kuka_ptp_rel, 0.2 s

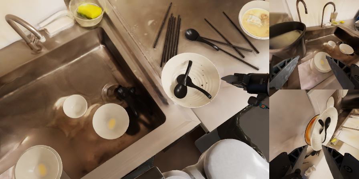R joints -5 52 -12 -114 -61 -55 -15, 199 -447 261, 64 38 -66, 37 60 71, 39. L joints -1 55 4 -128 -62 25 -44, 249 405 327, 75 -29 -60, -37 -93 -1, 78. Camera 87 -9 1111, 28 -16 -95, -51 -86 0

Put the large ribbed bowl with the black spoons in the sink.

R: PTP_REL {A1 -0.49, A2 0.06, A3 -0.07, A4 0.00, A5 -0.21, A6 0.52, A7 -0.70}
R: GRIP(38.0)
